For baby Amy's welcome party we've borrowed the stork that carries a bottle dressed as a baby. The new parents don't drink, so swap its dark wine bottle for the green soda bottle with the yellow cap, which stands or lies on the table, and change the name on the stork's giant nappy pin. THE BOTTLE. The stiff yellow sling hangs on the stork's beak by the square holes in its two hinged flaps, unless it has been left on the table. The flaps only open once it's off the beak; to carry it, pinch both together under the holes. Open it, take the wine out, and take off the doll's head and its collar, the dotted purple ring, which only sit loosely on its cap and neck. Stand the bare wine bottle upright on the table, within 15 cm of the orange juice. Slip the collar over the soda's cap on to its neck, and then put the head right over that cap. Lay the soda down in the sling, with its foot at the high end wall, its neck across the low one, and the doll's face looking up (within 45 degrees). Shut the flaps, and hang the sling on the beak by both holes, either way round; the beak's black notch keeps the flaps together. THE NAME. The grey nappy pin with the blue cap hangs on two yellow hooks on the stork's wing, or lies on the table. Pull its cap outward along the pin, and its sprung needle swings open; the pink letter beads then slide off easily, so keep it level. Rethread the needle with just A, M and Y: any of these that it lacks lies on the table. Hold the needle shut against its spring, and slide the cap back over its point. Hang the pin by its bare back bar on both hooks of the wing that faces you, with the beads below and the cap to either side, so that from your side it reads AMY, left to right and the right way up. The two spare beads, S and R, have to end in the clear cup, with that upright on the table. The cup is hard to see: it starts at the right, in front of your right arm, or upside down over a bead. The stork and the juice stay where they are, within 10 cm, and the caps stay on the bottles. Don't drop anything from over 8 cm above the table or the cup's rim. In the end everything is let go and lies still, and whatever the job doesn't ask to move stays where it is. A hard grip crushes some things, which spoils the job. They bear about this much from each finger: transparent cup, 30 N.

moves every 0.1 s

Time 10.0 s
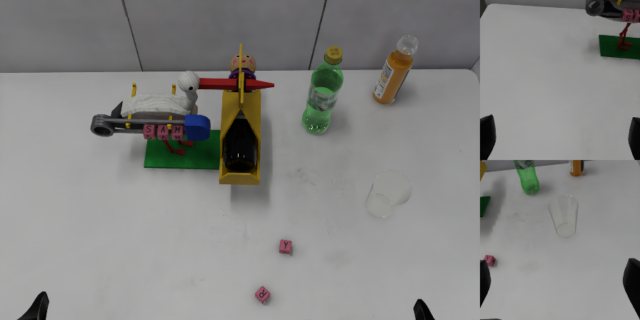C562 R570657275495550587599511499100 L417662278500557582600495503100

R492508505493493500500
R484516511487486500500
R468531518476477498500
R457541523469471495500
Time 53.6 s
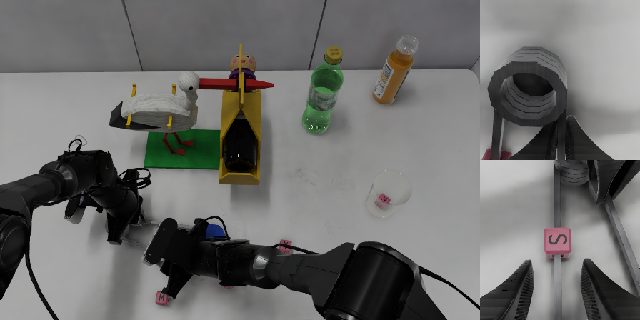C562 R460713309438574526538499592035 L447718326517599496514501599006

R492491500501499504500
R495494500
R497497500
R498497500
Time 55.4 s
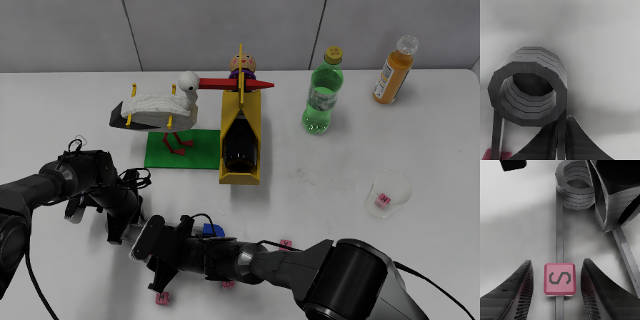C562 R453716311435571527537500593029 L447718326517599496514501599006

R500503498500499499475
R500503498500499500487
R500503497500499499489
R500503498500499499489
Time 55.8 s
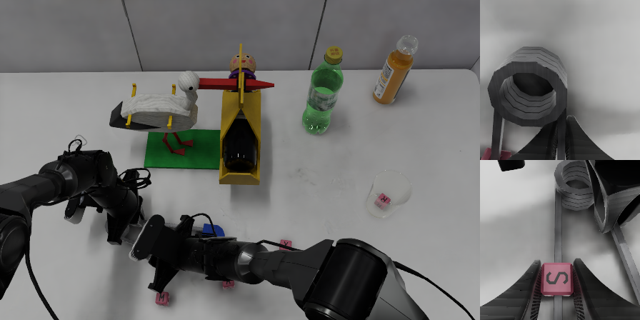C562 R453716311435571527537499593021 L447718326517599496514502599006

R500503498500499500489
R512503494
R524504490
R535505486499500499490
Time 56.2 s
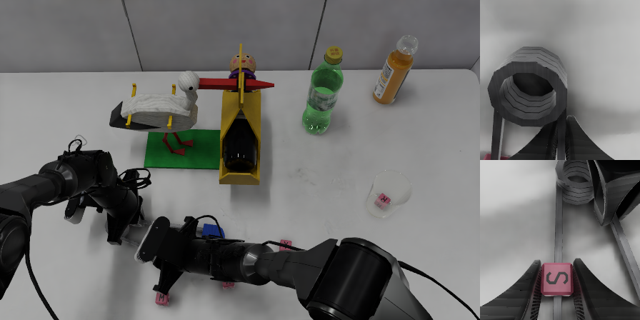C562 R456716310434570526536500593021 L447718326517599496514502599006

R541505484
R542505484499501497490
R542505484
R542504484
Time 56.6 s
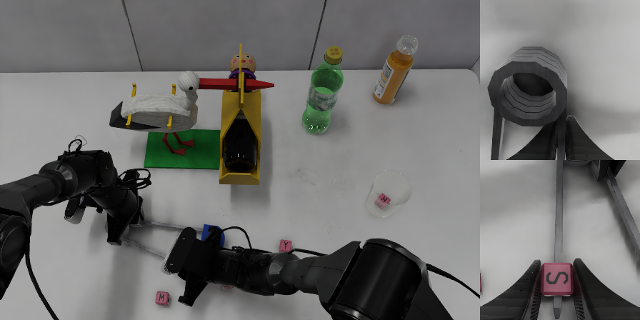C562 R468716305434570526537500593021 L447718325517599496515502599006

R542502484
R542484491501503493490
R542466497503505488490
R553458512504507481490
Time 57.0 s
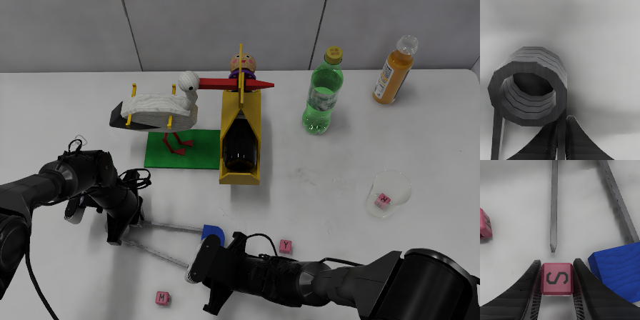C562 R480709302440574529538495592021 L447718325517599495515502599006

R565459521503509475490
R578470527499509472490
R583476531496507472490
R582478530492506476490
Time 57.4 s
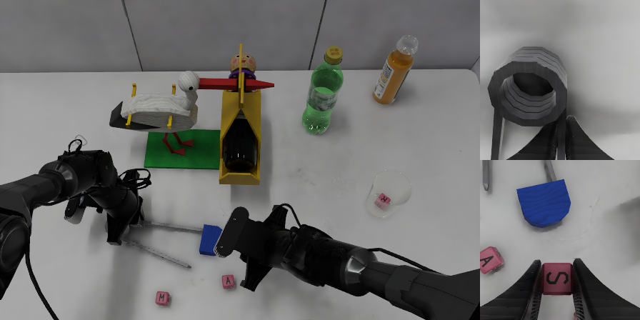C562 R503699311466588533542483589021 L447718325517599496514502599006

R581478528490504478490
R581477526489502481490
R581477525488502483490
R581478524487501486490
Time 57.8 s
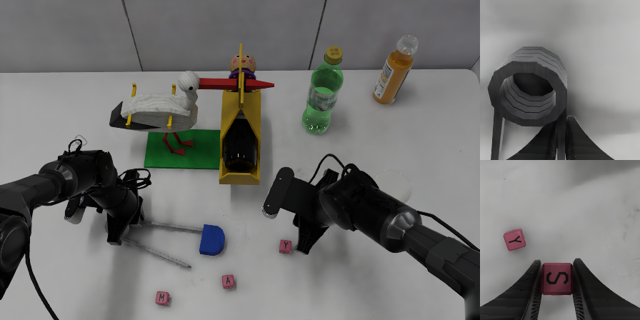C562 R525693320485596525541483590021 L447718325517599496514502599006

R581479523487501488490
R581486522487500490490
R580493522487500490490
R569500518488500493490
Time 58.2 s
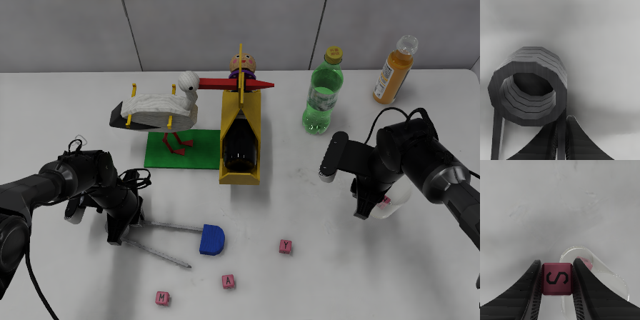C562 R551688331497599514540489591021 L447718325517599496514502599006

R559504515490500494490
R542504508493500496490
R530504504494500497490
R518501499496500498490
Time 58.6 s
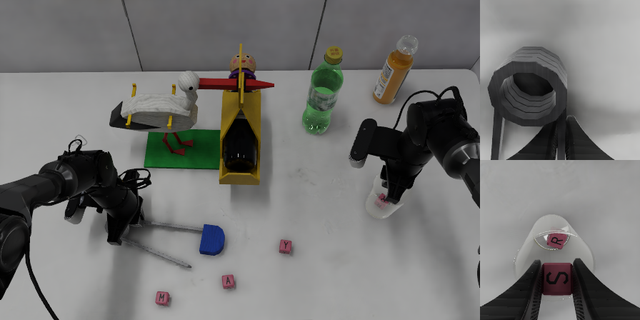C562 R566690337501600507540493591021 L447718325517599496514502599006

R511500497497500499490
R507499495
R506498495
R505499495
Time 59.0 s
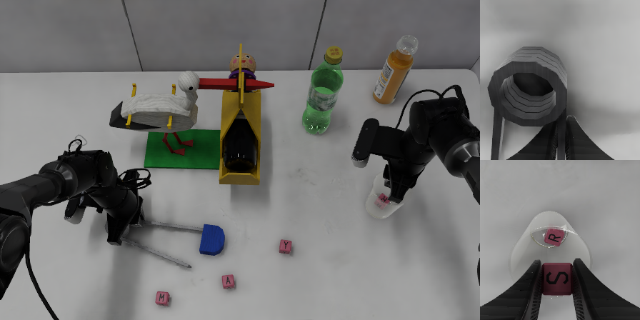C562 R567690337502600507539493592021 L447718325517599496514502599006

R505498495
R504499496
R503499498
R502499499
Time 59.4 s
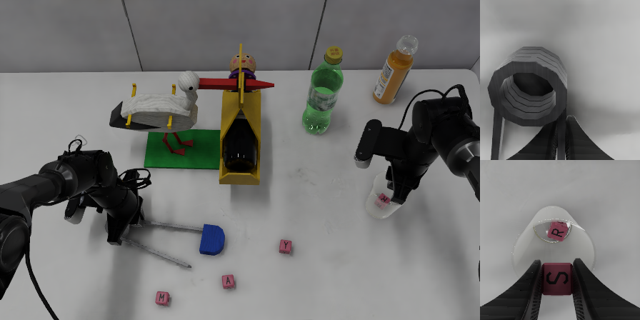C562 R568690336502600505540495592021 L447718326517599496514502599006

hold
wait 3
R500510500
R499521500
R499526500
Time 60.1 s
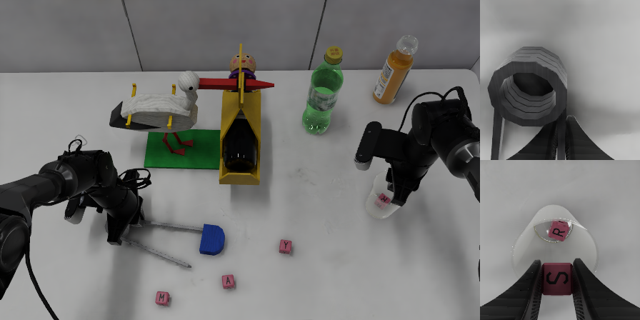C562 R568691336502600504540495592021 L447718326517599496514502599006

R499528500
R499522500
R500517500
R500512500
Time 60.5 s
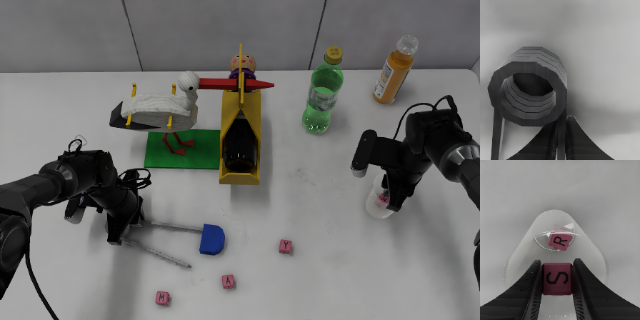C562 R568697335502600504539495592021 L447718326517599496514502599006

R500508499
R500506499500501500514
R499506499500501500511
R499506499500501500506
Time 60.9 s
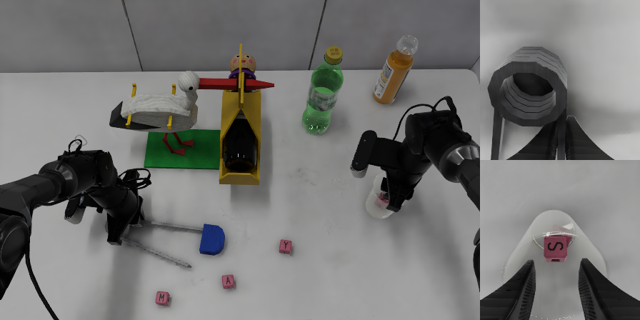C562 R568698336502600504539495592031 L447718326517599496514502599006

R499506499
R499505499
R499503499
hold
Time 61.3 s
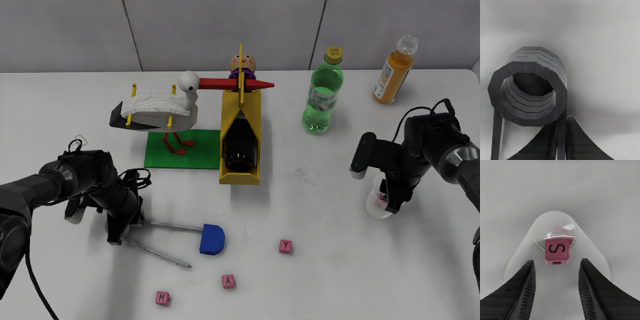C562 R568699335502600504540495592031 L447718326517599496514502599006

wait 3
R500489500
R500479499
R487471493499497502500
R473464488500494504500
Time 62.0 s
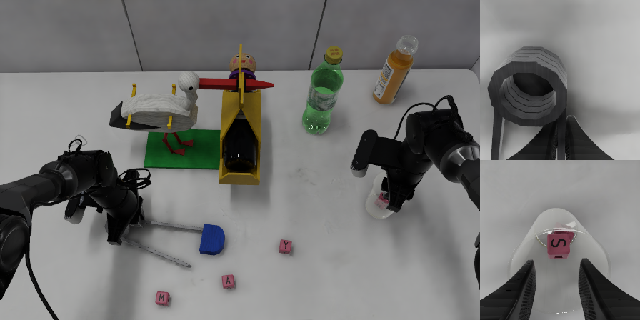C562 R567695334502600504539496592031 L447718326517599496514502599006

R451477478500489507500
R435491471499486511500
R427506464498485512500
R425513462498484512500
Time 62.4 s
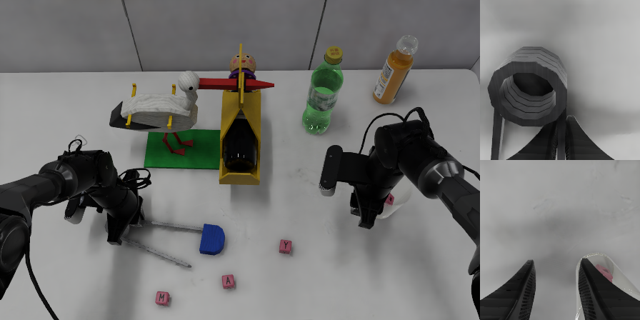C562 R547694325493600500525501597031 L447718326517599496514502599006

R425515465500485512500
R425515466501485513500
R426516465501486513506
R427519464501486512506
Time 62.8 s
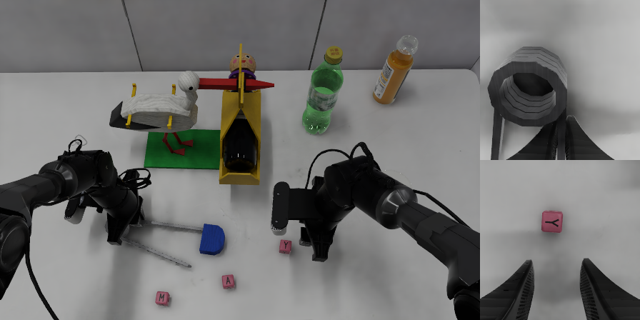C562 R523700313481598498507503600035 L447718326517599496514502599006

R428522463501486512506
R429523462501486511500
R438519467502489510500
R448515472502491509500
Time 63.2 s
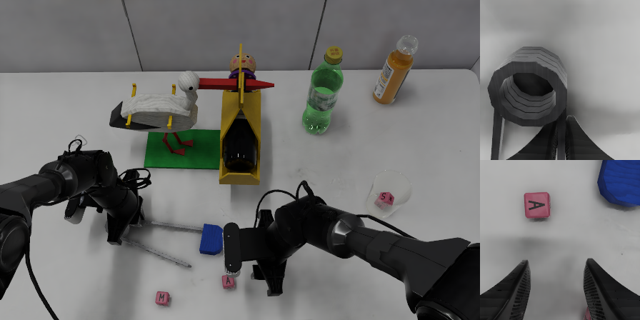C562 R503707302472596496492502600039 L447718326517599496514502599006

R463509480502494507500
R474506487501496505500
R485502493501498503500
R492500497
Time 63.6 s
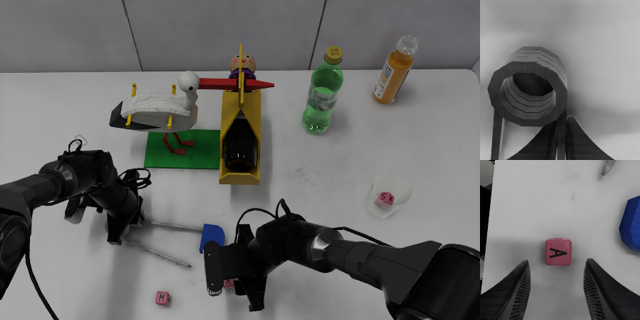C562 R494711296467594496485499599039 L447718326517599496514502599006

R496498499
R497498499
R497499499
R497499499
R498499500
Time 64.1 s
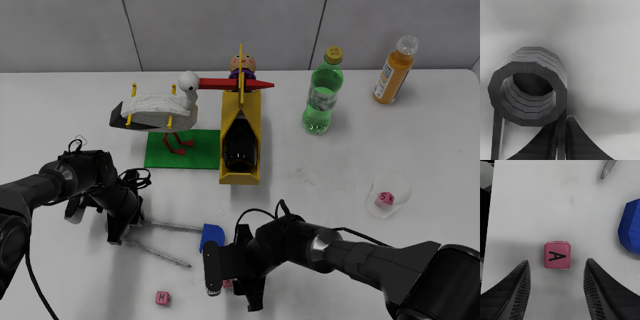C562 R494710296467594496486499599039 L447718326517599496514502599006

hold
hold
hold
R496508500
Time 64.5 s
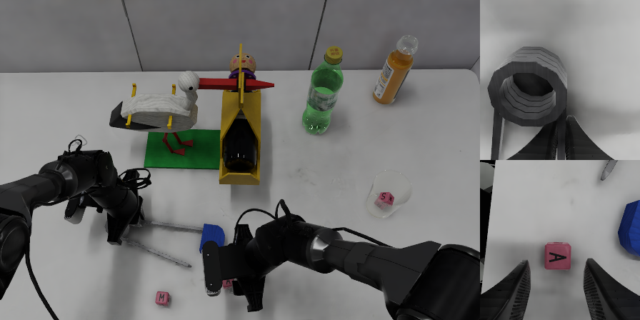C562 R493711296466594496486499599039 L447718326517599496514502599006

R493516499
R492518499
R493517499
R494511500
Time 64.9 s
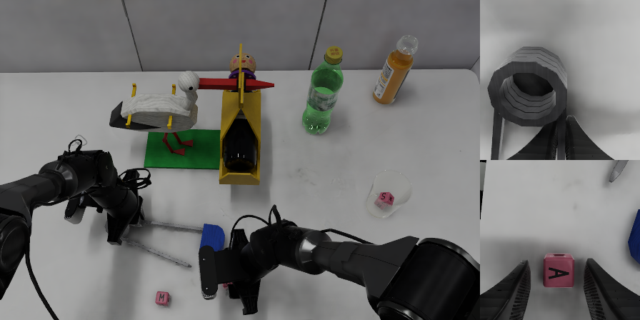C562 R491716296467594496486499599039 L447718326517599496514502599006

R496508500
R497504500
R498501501
hold
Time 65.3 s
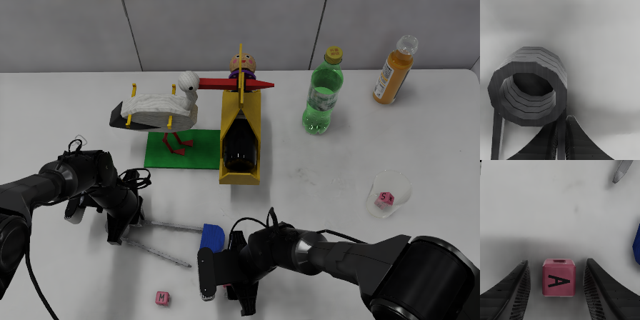C562 R491718296466594496486499599039 L447718326517599496514502599006

hold
R499500501500499500471
R499500501500499500471
R499499501500500500483
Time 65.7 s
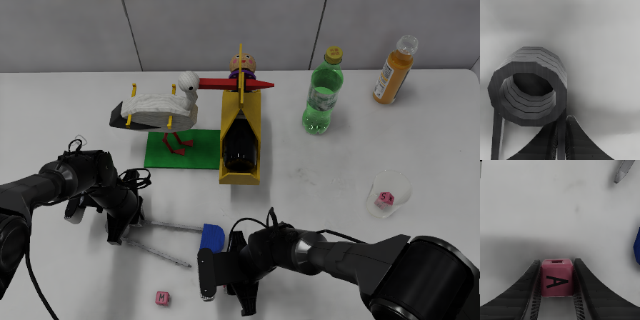C562 R491718296467594496485499599022 L447718326517599496514502599006

R498499500500500500489
R498499500500500500489
R499499500500500500489
R499491500
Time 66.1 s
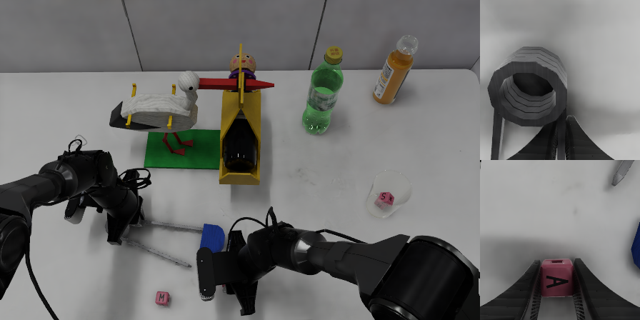C562 R490718296466594496486499599022 L447718326517599496514502599006

R500482500
R489483505500515501490
R478485509500529501490
R470493512500539502490
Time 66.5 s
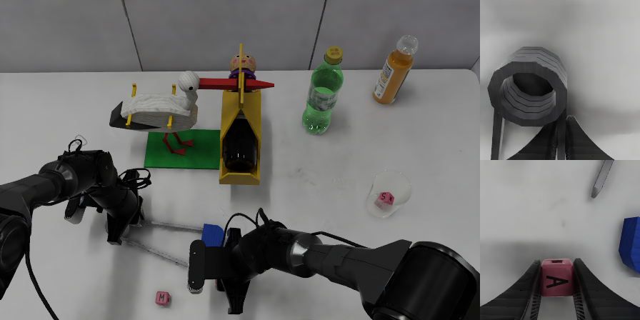C562 R488714297467594499499500600022 L447718326517599496514502599006

R467499516500542502490
R475506514500530502490
R484509510501517501490
R491508506501506501490
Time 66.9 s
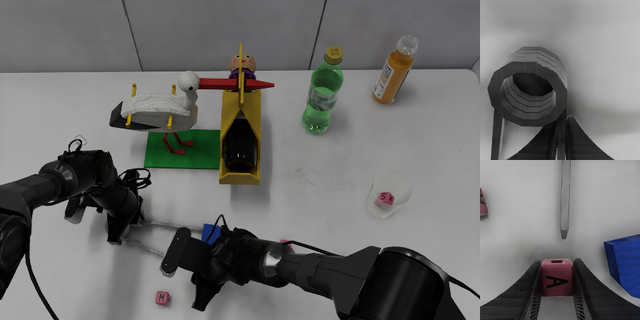C562 R479716300469594512536500593022 L447718326517599496514502599006

R494505505
R496502504
R496499503
R497498503
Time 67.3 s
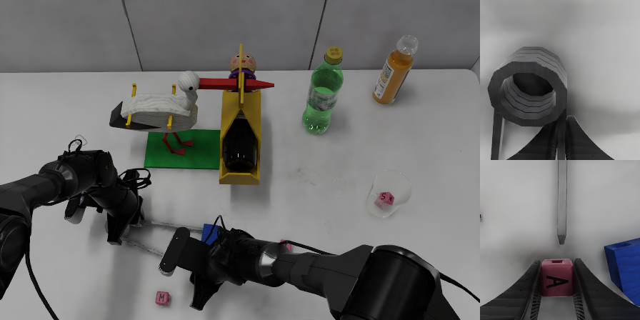C562 R479718301470595512537500593022 L447718326517599496514502599006

R497498503
R497498503
R497498503
R498498502
R499499501
hold
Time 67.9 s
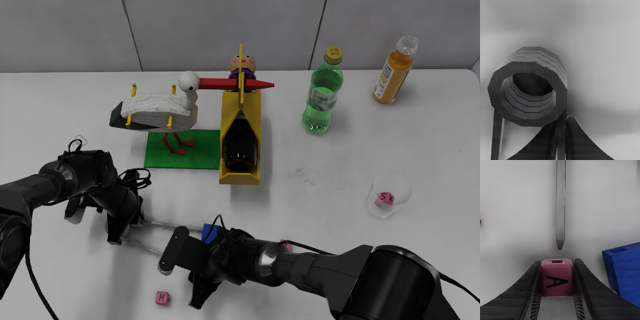C562 R478717301468594513537500593022 L447718326517599496514502599006

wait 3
R499500502500501500490
R497500503500502500490
R493500504
R490500504
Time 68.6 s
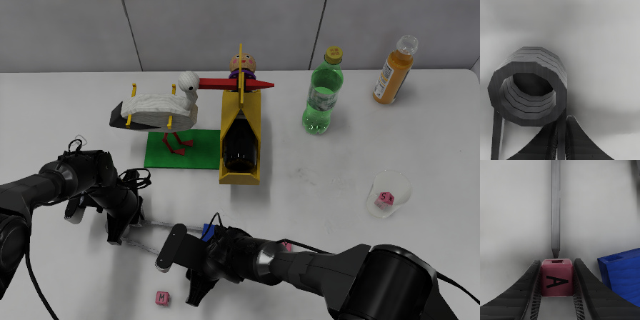C562 R477717302468594514538499593022 L447718326517599496514502599006

R489500504
R489500503
R487499504
R485499505
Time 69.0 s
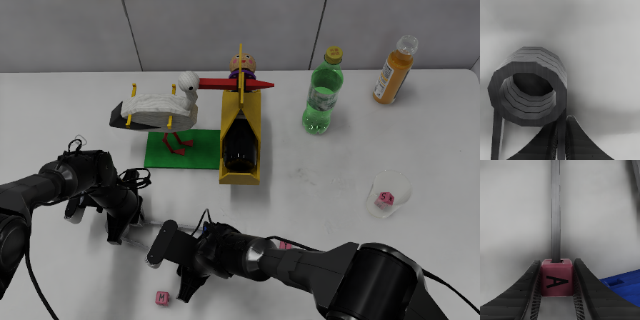C562 R473717304468594514538499592022 L447718326517599496514501599006

R486499505
R487499504
R492499502
R495499501
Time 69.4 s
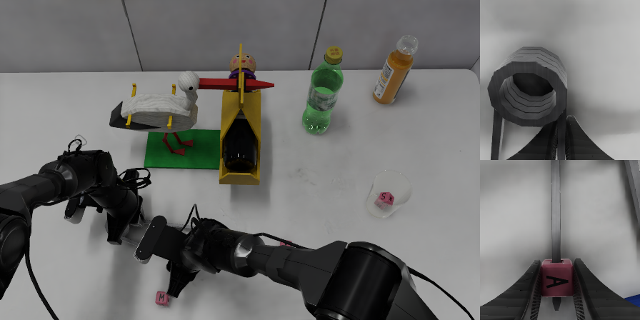C562 R468717306468594514538499592022 L447718326517599496514501599006

R498500500
hold
R500499499500500499514
R501500498500500499511
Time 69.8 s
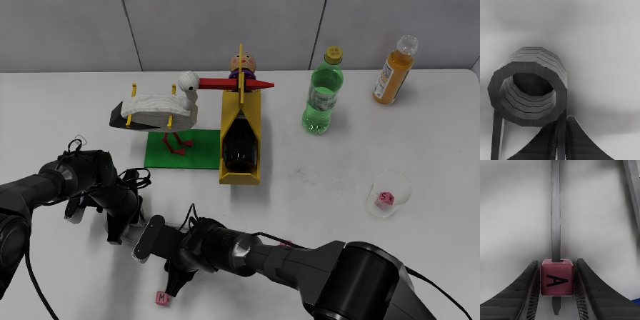C562 R467717306468594514538499592028 L447718326517599496514501599006

R501500498499500499507
hold
hold
hold
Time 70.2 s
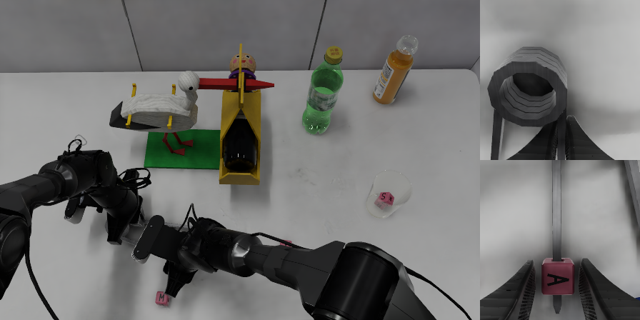C562 R467717306469594514538499592032 L447718326517599496514501599006

hold
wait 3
R507480497
R514461494
R504468477500491500500
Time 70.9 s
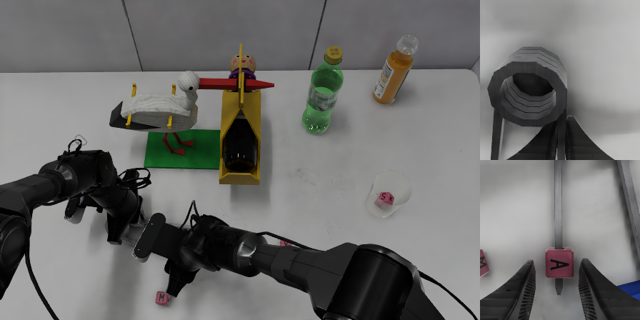C562 R469711305468594514538499593032 L447718326517599496514501599006

R492486460501481500500
R487503455500478499507
R487508456500479499507
R491506470500485499505
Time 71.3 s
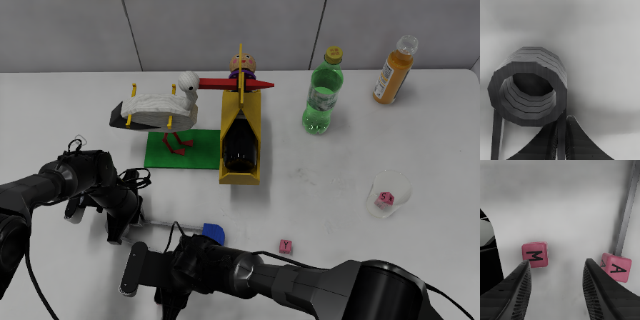C562 R464708293466594507518499598038 L447718326517599496514501599006

R495506481500490499500
R499506490500495499500
R501506495
R502505498
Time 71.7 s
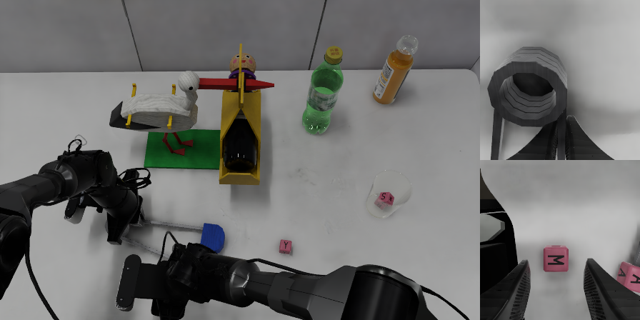C562 R462709289465594505510499600039 L447718326517599496514501599006

R502504499
R502504499
R502505499
R502504499
R501503499
hold
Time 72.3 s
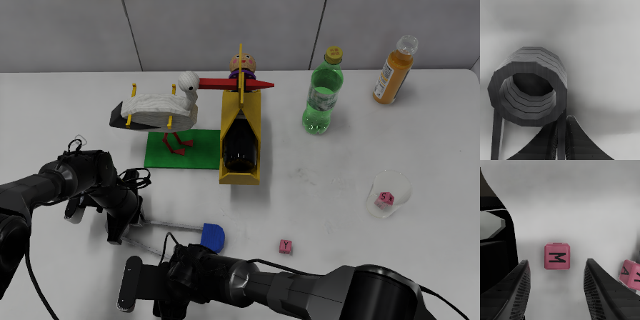C562 R463710288466594504510499600039 L447718326517599496514501599006

hold
hold
hold
R497508501
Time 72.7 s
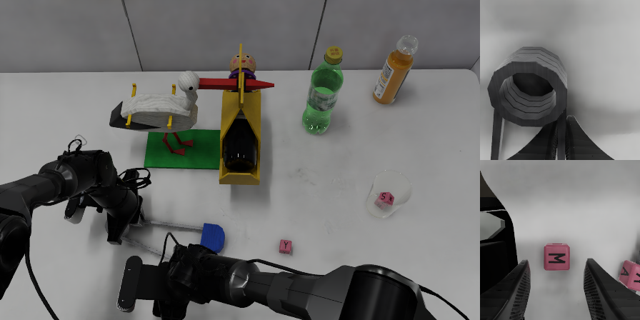C562 R463710288466594504510499600039 L447718326517599496514501599006

R494518501
R493520500
R492518500500499500500
R492510501
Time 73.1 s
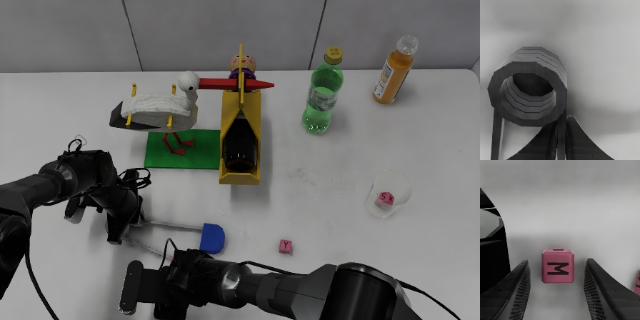C562 R462718288468595504510500600039 L447718326517599496514501599006

R492504501
R493499502
R493496502
R494497502
